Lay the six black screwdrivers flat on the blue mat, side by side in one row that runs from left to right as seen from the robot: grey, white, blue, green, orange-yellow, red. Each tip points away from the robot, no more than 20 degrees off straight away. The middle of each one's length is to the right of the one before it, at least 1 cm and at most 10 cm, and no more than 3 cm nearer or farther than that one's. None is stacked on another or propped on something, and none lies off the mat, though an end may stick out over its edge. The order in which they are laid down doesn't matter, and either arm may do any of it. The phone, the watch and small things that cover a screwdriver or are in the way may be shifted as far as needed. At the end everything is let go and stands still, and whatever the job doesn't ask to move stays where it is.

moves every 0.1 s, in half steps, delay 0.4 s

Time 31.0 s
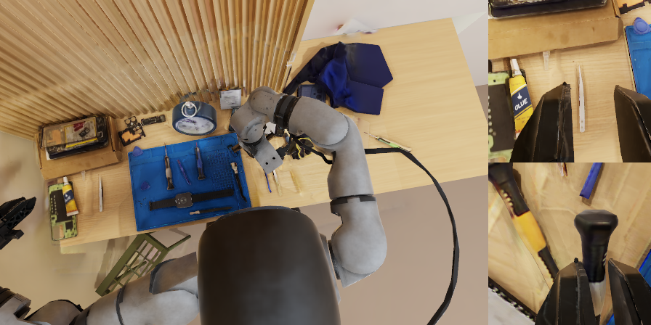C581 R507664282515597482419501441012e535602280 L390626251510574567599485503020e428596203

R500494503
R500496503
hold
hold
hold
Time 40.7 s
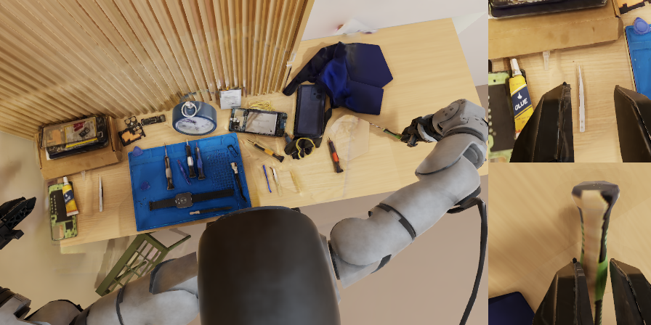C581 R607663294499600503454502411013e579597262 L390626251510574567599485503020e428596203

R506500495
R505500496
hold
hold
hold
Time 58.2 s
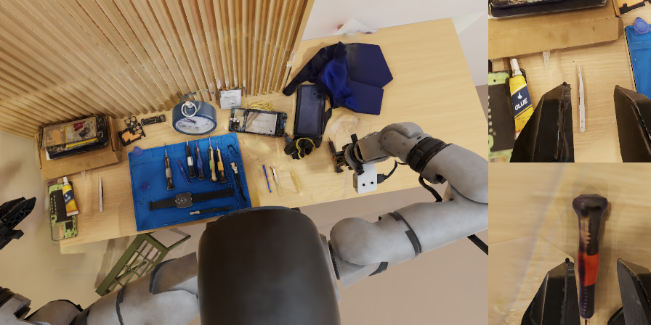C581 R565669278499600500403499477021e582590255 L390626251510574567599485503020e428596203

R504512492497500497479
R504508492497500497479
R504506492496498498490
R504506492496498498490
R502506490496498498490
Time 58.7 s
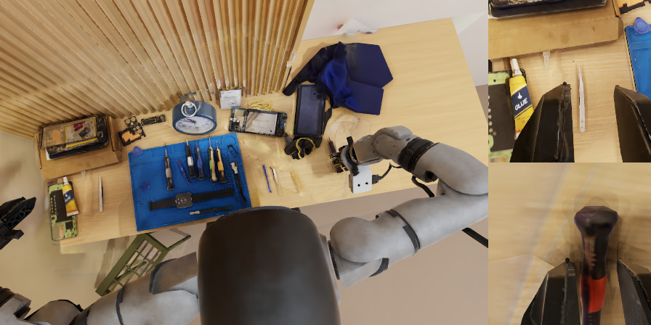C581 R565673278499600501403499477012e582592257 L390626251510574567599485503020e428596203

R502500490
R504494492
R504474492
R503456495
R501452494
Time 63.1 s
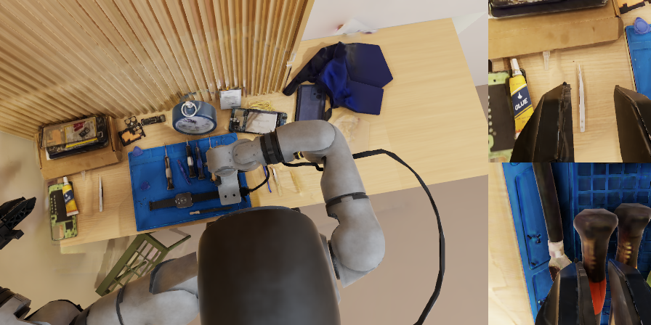C581 R488669271501600500401501484012e532609278 L390626251510574567599485503020e428596203

R498508501
R498516501
R498520501
R503518503
R503512503
R501510502
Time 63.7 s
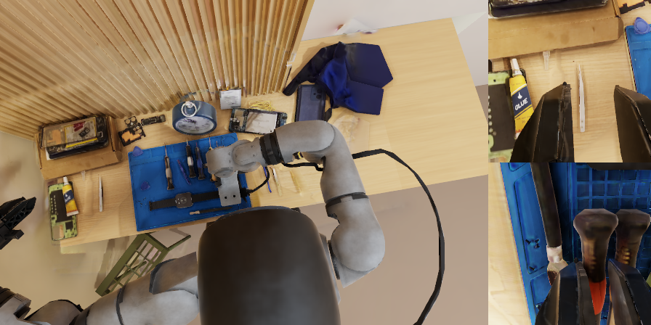C581 R488670270501600499401501483012e532610278 L390626251510574567599485503020e428596203

R503506500500500500514
R503504500
R503502500
R504504502500502500492
R504504502500502500491
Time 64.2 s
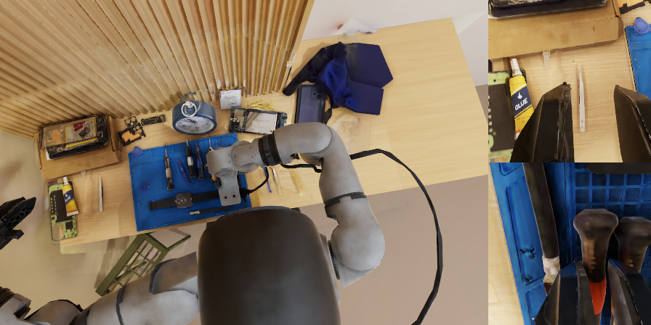C581 R488673270501600500401501483014e531611278 L390626251510574567599485503020e428596203

R501502502500502500495
hold
hold
hold
R501474502
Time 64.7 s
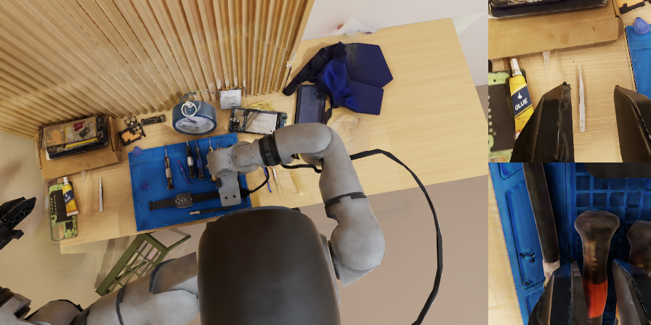C581 R488673270500600499401500483016e532611278 L390626251510574567599485503020e428596203

R501450502
R488422492498498510540
R474410480494498518540
R459402469493496529540
R446396462490496539531
R451412465490496536519e508464507
R460428473494496531507e504468505
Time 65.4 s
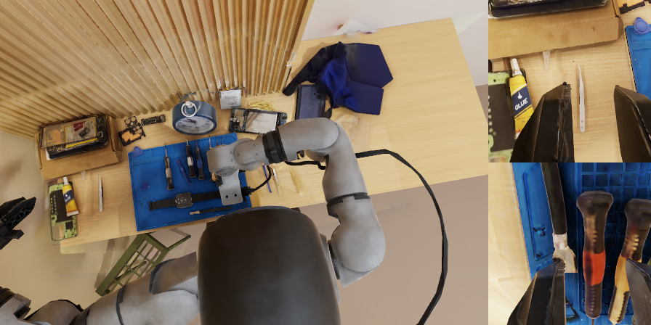C581 R488663270498600500402498482049e533606279 L390626251510574567599485503020e428596203

R476458483495498519500
R486476489496500511500
R490486498
R492490499
R492490499
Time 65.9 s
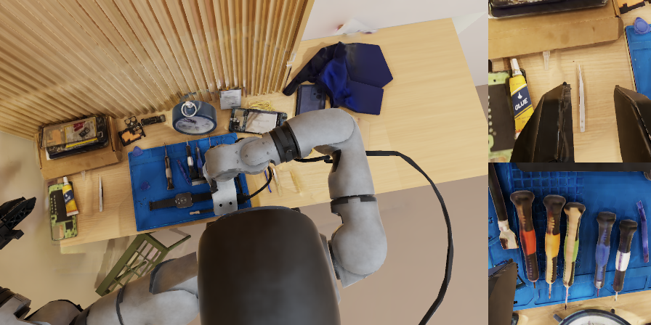C581 R480648264477597495405477480079e535600281 L390626251510574567599485503020e428596203

R493490501
R494492499
R497494500
hold
hold
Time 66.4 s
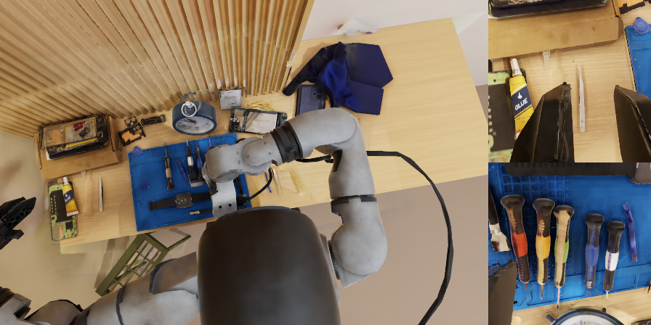C581 R480647264476597495405475481079e535600281 L390626251510574567599485503020e428596203

hold
hold
hold
hold
hold
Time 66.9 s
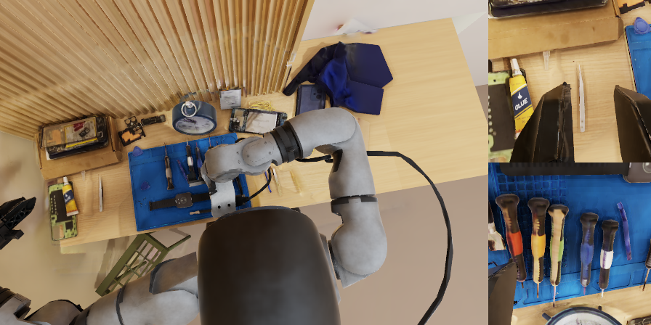C581 R479646264475597495405474481079e535600281 L390626251510574567599485503020e428596203

hold
hold
hold
hold
hold
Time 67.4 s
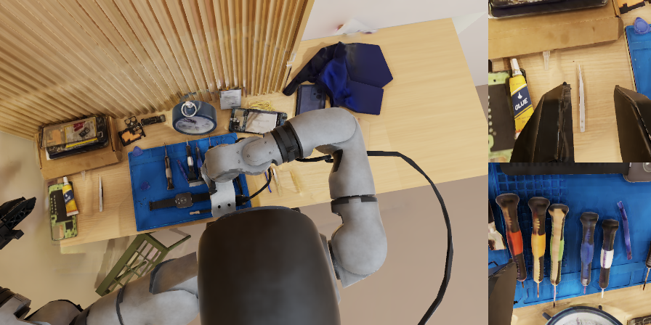C581 R479646264475597495405474481079e535600281 L390626251510574567599485503020e428596203

hold
hold
hold
hold
hold
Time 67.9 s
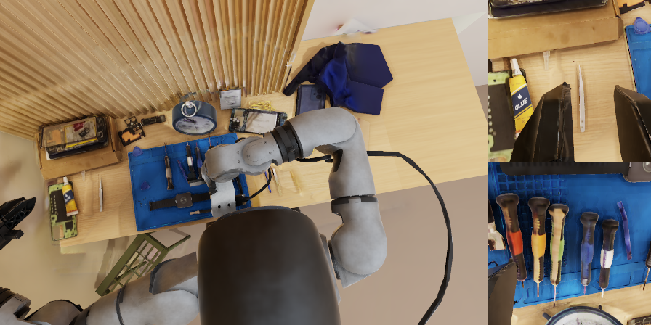C581 R479646264475597495405474481079e535600281 L390626251510574567599485503020e428596203

done
